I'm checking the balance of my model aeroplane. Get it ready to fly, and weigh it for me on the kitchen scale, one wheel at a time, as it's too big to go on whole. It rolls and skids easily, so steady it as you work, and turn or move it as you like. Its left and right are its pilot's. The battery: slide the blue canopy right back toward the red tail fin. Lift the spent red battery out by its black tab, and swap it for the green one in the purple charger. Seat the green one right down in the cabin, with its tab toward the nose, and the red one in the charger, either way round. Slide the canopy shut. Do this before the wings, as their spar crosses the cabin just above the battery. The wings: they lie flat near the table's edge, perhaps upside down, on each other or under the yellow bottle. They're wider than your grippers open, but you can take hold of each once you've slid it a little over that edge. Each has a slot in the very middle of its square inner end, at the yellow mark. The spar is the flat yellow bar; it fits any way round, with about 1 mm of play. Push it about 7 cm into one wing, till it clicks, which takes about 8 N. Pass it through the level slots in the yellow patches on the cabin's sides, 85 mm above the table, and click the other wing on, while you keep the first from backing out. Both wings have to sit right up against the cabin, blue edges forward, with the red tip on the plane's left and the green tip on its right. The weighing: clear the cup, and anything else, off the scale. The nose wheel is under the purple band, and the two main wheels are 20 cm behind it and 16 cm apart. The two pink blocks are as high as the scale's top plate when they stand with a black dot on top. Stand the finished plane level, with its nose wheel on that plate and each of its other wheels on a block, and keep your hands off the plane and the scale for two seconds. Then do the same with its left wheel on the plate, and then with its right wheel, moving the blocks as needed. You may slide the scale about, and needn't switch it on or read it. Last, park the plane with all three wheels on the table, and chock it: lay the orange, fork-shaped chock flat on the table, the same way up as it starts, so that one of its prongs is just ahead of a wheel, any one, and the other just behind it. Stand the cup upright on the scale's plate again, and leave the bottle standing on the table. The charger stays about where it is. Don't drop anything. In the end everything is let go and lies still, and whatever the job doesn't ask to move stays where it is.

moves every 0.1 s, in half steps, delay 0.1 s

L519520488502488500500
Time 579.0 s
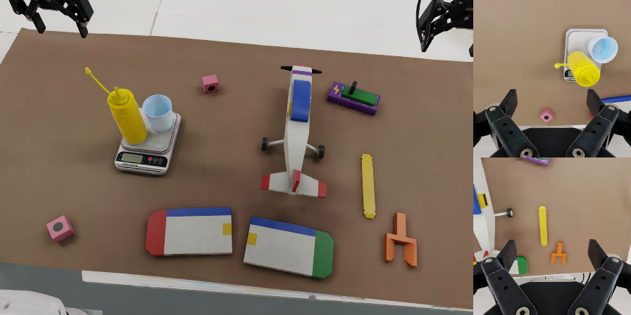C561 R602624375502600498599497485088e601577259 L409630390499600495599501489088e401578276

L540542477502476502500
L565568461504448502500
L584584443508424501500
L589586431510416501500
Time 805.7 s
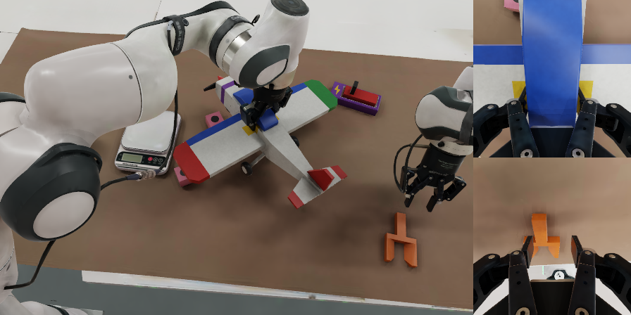C561 R613700324489587453598500478050e604576256 L510684376494600498578506563057e431594295

L333436491505442488490
L337442493507444487490
L341444496509446485490
L353446495509454485490
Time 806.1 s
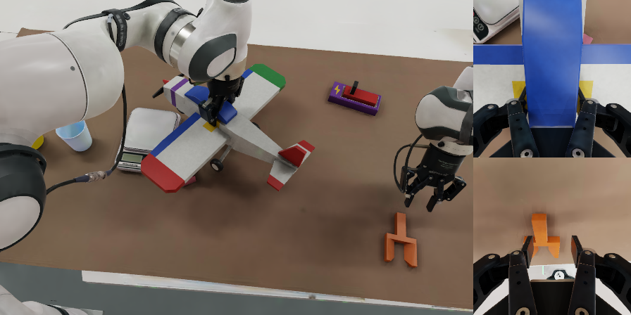C561 R613700324489587453598500478050e604576256 L484682377493600497556507582057e419585287

L363448495509460485490
L393454492509470485490
L419458492509480485490
L459472491509488485490
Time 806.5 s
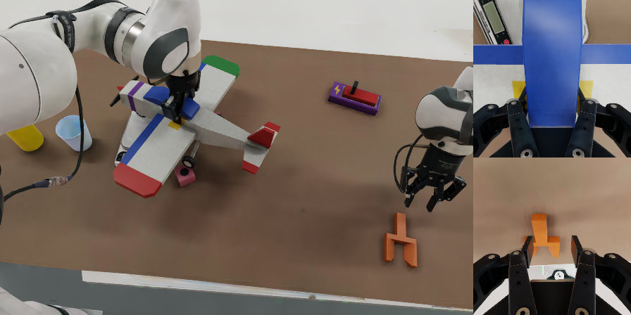C561 R613700324489587453598500478050e604576256 L463681379493600496541506591057e412581281

L487486491509494485490
L505484490507498485490
L509482489505500488490
L509476489505500488490
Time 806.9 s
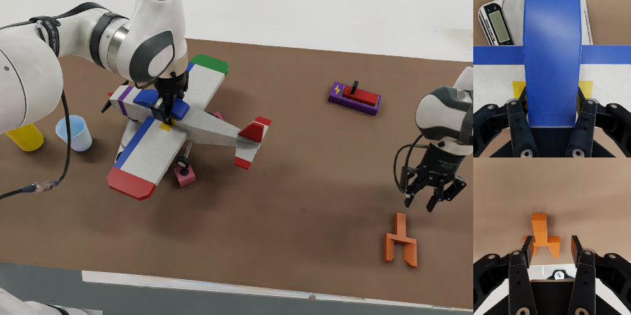C561 R613700324489587453598500478050e604576256 L460682378494600497539504592058e410580279

L509476491505500488490
L509476491505500488490
L509476491505500488490
L507476491505500490490
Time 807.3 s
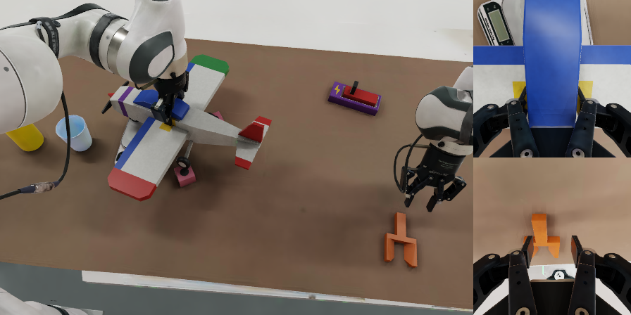C561 R613700324489587453598500478050e604576256 L461683378496600498539503592058e410580278

L504476494503502492490
L502478496504502496490
L500480502
L500486506
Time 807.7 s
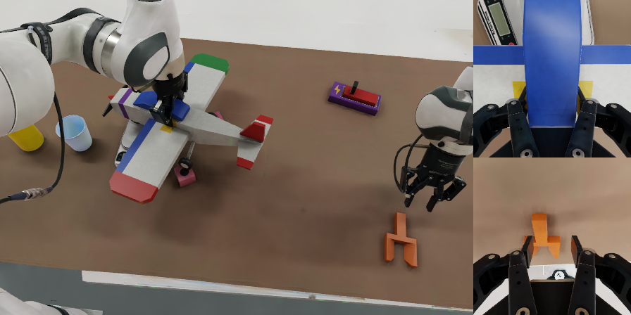C561 R613700324489587453598500478050e604576256 L461680377499600499538501592058e409579276

L502492506
L502500506
L502502506
L500502506
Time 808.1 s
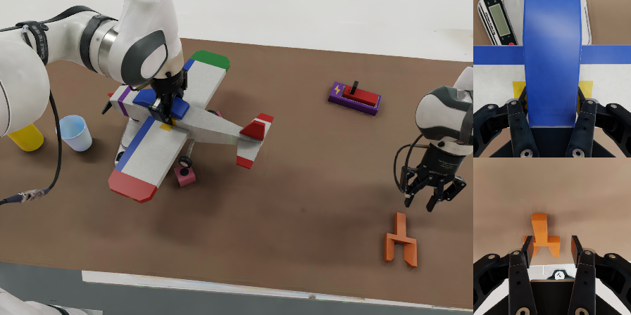C561 R613700324489587453598500478050e604576256 L461679377500600500539500592057e408578275

L500502506
L500502506
L500502506
L500502506
L500502506
L500502506
L500502506
L500502506
L500500506
L500500504
hold
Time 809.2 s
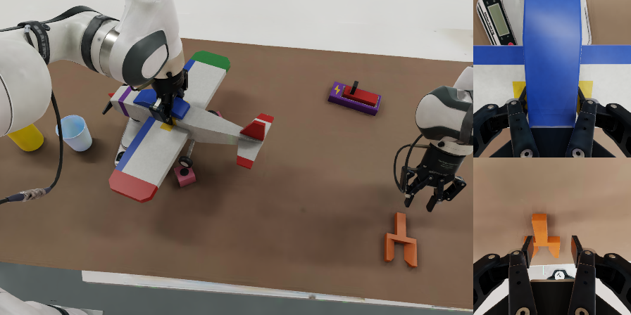C561 R613700324489587453598500478050e604576256 L462680377500600500539500592057e409579275

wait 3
L500506500
L502516502
L504520502
L504524502
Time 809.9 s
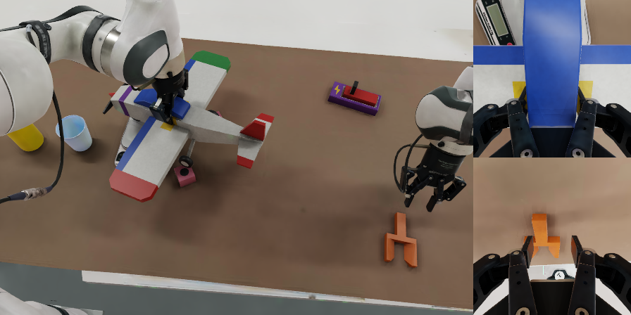C561 R613700324489587453598500478050e604576256 L462681377500600500539501592057e409579276

L502520502
L500512500
L500508500
L500506500
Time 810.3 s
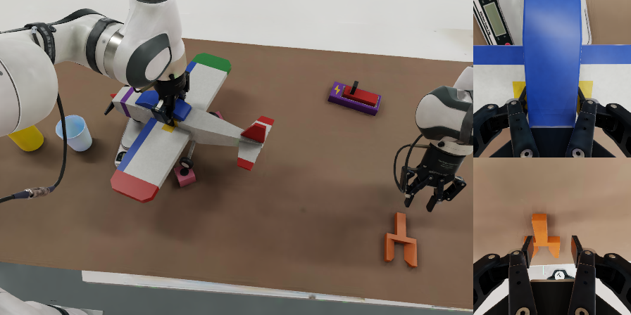C561 R613700324489587453598500478050e604576256 L462682378499600499539501592057e409579277

L500506500
L500506500
L500506500500500500531
L500506498500500500531
L500506498500500500531
L498508496500500500522
